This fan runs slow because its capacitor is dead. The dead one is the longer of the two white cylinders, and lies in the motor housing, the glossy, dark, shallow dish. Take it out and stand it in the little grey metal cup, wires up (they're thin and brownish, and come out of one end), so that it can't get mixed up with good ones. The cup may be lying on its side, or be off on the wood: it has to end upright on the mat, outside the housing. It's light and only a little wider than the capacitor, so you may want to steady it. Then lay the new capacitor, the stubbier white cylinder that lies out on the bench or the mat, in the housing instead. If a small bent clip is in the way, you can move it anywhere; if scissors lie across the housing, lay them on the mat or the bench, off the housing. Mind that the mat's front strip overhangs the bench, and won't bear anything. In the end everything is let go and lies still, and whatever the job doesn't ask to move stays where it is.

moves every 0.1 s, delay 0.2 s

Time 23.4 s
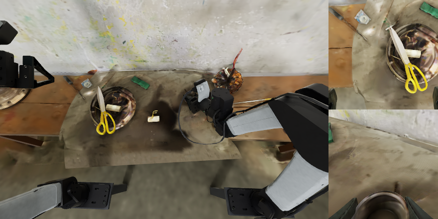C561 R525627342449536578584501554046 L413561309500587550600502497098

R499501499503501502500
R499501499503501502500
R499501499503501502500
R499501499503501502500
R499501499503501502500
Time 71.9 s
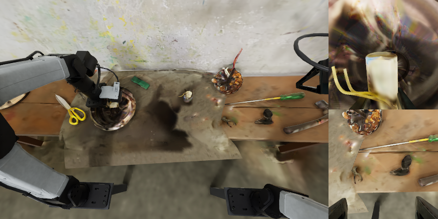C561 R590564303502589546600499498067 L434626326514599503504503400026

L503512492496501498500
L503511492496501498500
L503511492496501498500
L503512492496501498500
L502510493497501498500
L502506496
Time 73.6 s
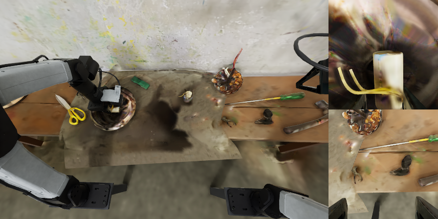C561 R590564303502589546600499498067 L435630324517599500503500400038

hold
L499490496498500500500
L498481491496500500500
L497464485495500500500
L495450480496500500500
L493437468
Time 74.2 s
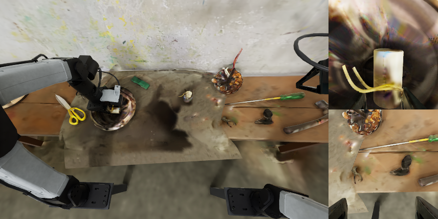C561 R590564303502589546600499498067 L435628323516599497503497400038

L491428457
L490425445497501500500
L489426439495502500500
L491442457498501500500
L493456475503500500500
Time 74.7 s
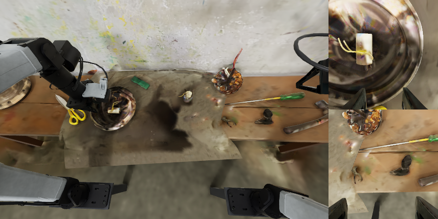C561 R590564303502589546600499498067 L432606312517599497503497400038

L497475488
L499486493
L499491495
L499491496
L499491496
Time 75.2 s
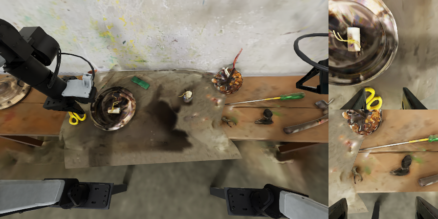C561 R590564303502589546600499498067 L429594305517599499503498400038

L500491497
L500493498
L500497499
hold
hold
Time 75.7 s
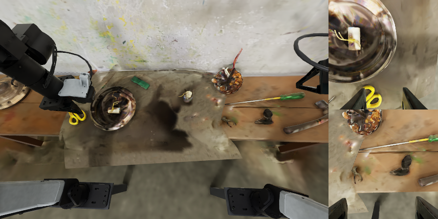C561 R590564303502589546600499498067 L429592304517599500503500400038

hold
hold
hold
hold
hold
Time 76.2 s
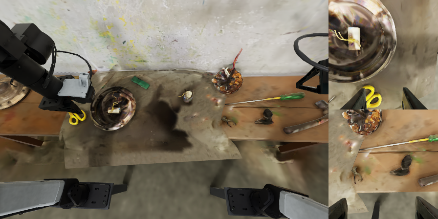C561 R590564303502589546600499498067 L429592304517599500503500400038

hold
hold
hold
hold
hold
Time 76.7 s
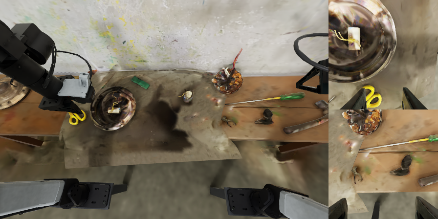C561 R590564303502589546600499498067 L429592304517599500503500400038

hold
hold
hold
hold
hold
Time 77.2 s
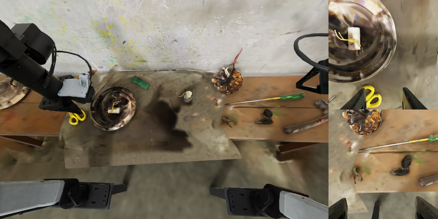C561 R590564303502589546600499498067 L429592304517599500503500400038

done
